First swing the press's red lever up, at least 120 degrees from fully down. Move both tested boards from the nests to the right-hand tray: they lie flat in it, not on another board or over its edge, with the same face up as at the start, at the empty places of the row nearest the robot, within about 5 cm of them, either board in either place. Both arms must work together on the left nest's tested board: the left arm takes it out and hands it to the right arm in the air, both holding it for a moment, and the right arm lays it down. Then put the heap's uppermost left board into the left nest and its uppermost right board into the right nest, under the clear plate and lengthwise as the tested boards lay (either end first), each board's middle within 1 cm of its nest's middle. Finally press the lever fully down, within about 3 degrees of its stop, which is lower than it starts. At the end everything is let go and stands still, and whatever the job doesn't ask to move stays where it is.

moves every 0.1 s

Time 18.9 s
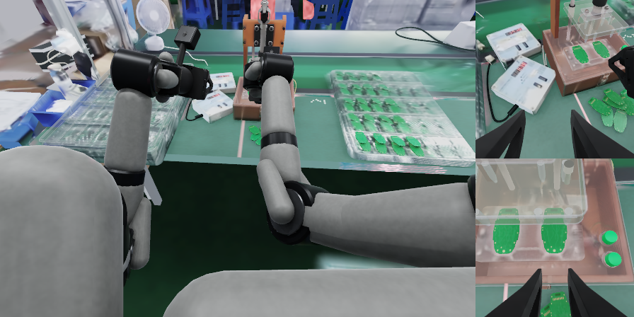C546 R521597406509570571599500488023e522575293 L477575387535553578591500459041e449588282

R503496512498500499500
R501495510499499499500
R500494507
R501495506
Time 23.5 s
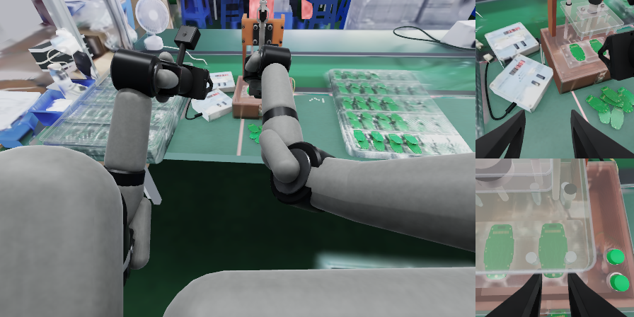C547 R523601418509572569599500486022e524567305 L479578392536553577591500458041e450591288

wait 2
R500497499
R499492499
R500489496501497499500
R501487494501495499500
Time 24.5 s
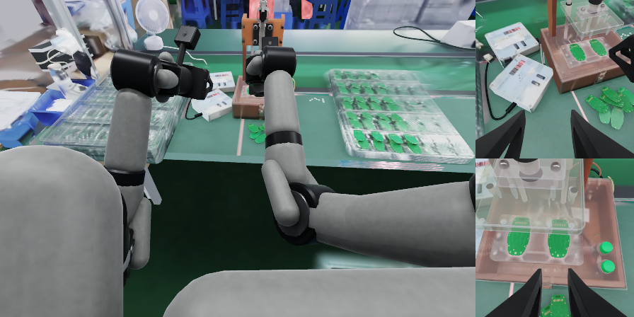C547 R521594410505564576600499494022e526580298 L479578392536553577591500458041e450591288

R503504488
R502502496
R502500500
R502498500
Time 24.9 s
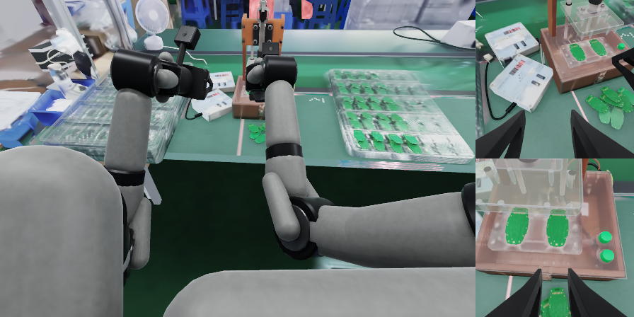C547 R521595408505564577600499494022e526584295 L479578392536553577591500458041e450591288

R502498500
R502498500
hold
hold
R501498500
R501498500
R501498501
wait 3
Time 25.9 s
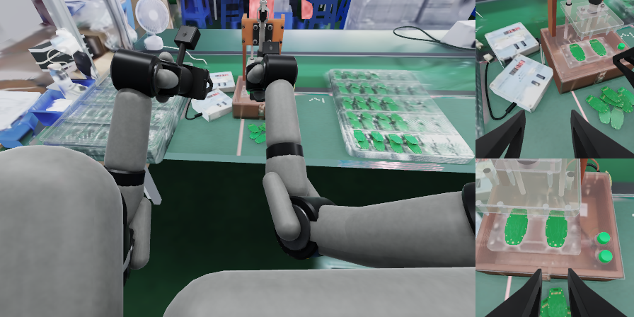C547 R521595408505563577600499494022e526583296 L479578392536553577591500458041e450591288

hold
R501503508497500500500
R502506515494500501500
R501502512496500501500
R496494511499499501500
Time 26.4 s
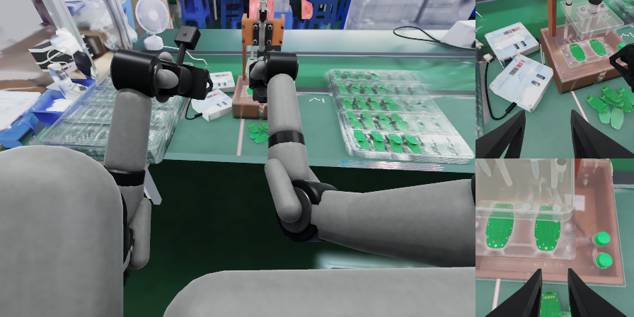C547 R523599411506569572600498494022e527578300 L479578392536553577591500458041e450591288

R497496512498499502500
R500500512497499502500
R499499510
R496497507
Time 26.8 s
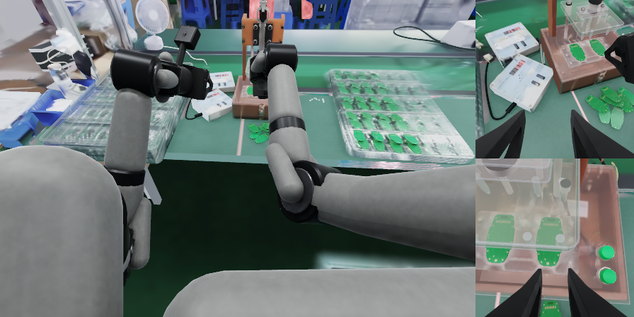C547 R524599415505571570600498495022e527573303 L479578392536553577591500458041e450591288

R497500505
R498504504
R498504503
R498502504
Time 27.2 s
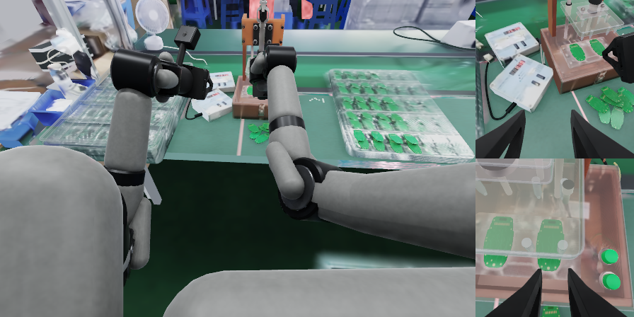C547 R524600416505571570600498495022e527572304 L479578392536553577591500458041e450591288

R498503504
R499501503
R498500501
hold
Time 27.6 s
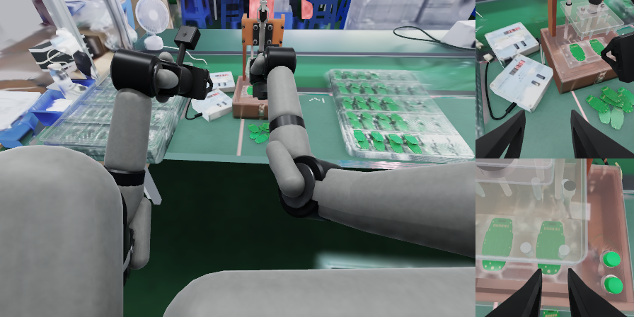C547 R524601417505571570600498495022e527572304 L479578392536553577591500458041e450591288

R498499501
hold
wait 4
R499498500
R498497500
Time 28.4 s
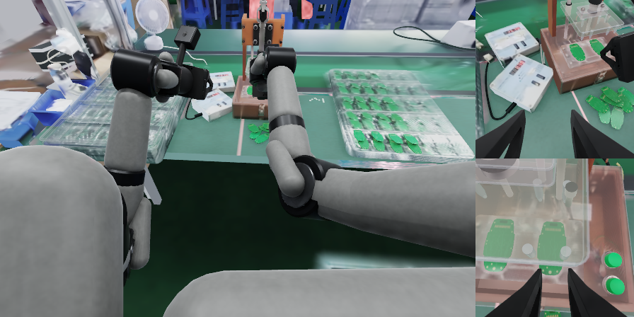C547 R523601417504571570600499495022e527572304 L479578392536553577591500458041e450591288

R497497501
R496498502
R498499502
hold
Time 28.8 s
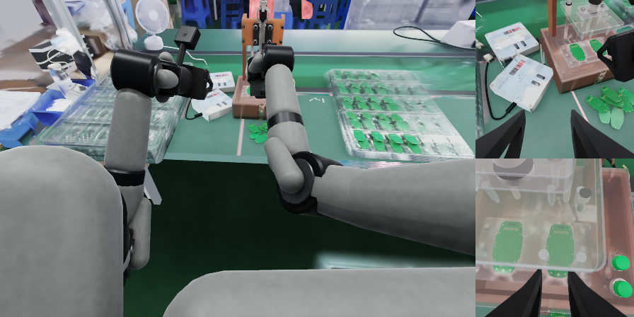C547 R522600418503571570600500496022e527570304 L479578392536553577591500458041e450591288

R502499500
R502500500
R502500500
hold
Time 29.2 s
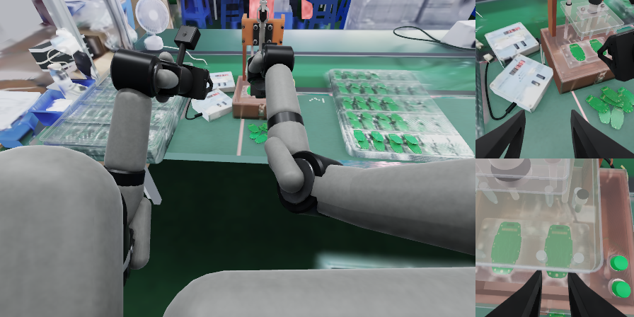C547 R522600418504571570600500495022e527570305 L479578392536553577591500458041e450591288

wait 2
R501501501
R502503501
R503504503
R503505504
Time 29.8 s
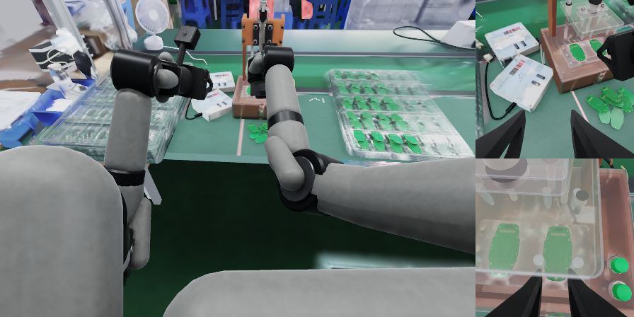C547 R522601419504571570600500495022e527569305 L479578392536553577591500458041e450591288

R502503504
R501502505
R501501504
hold
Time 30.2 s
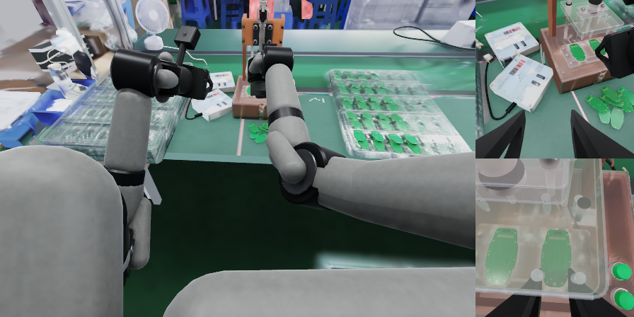C547 R522602420504571570600500495022e527567306 L479578392536553577591500458041e450591288

hold
hold
R500501500499500500492 L500500500500500500483
R500502500499500500492 L500500499500500500483
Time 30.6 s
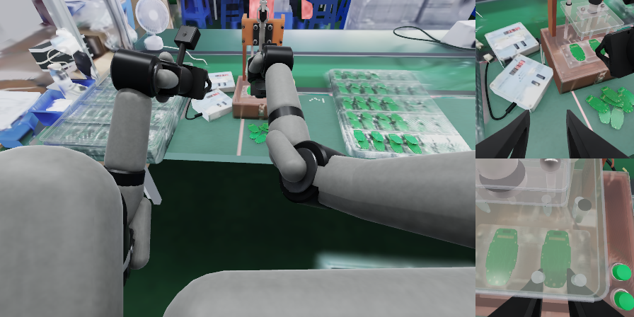C547 R522602420504571570600499495020e528567306 L479578392536553577591500458027e450591288

R500502500500500500494 L500500500500500500492
R500502500500500500494
R500497499502500500494
R500492500504500500504
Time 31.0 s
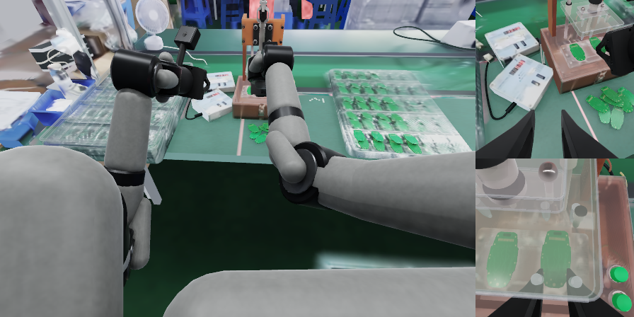C547 R523600421504569572600499495020e527568306 L479578392536553577591500458023e450591288

R500493497505500500500
R499496494505500500500
R499499491505500500500 Le494496500
R500501490505500499500 Le493496500
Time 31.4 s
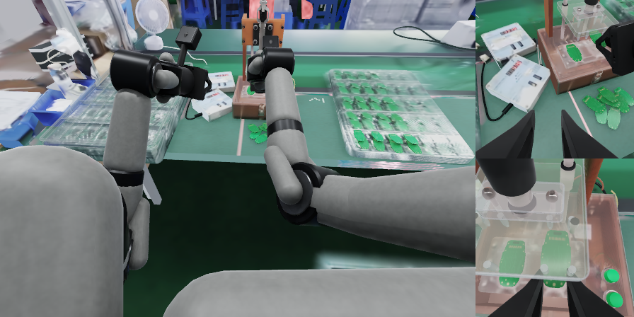C547 R522595419504561579600500495020e527575302 L480578392537553577590499457023e449591287

R499500480e504527484 L496501500
R498498470e502527481 L498499500
R508497462
R519499458
